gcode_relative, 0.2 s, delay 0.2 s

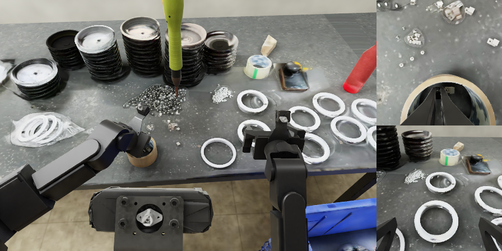R 449 -231 132, 94 -1 -33, 0 -100 3, 99. L 462 118 34, 46 -25 -85, -49 -87 -1, 6. Camera 22 -28 665, 63 1 -78, 3 -100 0

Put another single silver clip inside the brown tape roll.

T2 G91 G1 X0.1 Y1.2 Z-0.6 A0.1 B-0.2 C0.9 S12.2
